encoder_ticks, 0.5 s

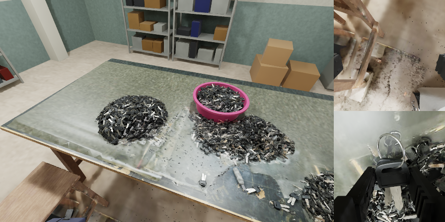R joints 26 33 -26 -49 107 75 29, 561 -753 95, -3 0 -100, -64 -77 2, 28. L joints 73 89 -78 -81 9 46 -17, 444 434 -233, 51 1 -86, 2 -100 0, 82. Base. Camera 216 0 670, 75 -1 -66, 0 -100 1
2339,2428,1755,1495,3261,2905,2382,28,2877,3060,1158,1123,2154,2568,1850,82,0,0,2048

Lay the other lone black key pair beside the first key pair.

2331,2557,1791,1435,3226,2911,2081,16,2877,3060,1158,1123,2154,2568,1850,82,0,0,2048
